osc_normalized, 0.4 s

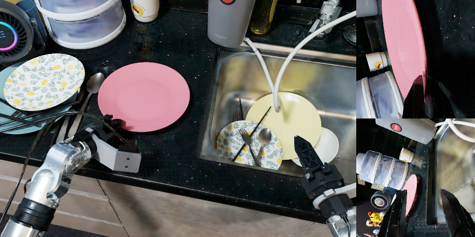R 427 -59 112, 75 66 -10, 23 -40 -89, 41. L 347 312 25, 88 0 -48, -48 0 -88, 5. Camera 74 11 618, 49 27 -83, 48 -88 0

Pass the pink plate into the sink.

[0.000, 0.000, 0.000, 0.000, 0.000, 0.000, -0.09, 0.064, -0.163, 0.264, 0.010, -0.234, -0.121, 1.00]
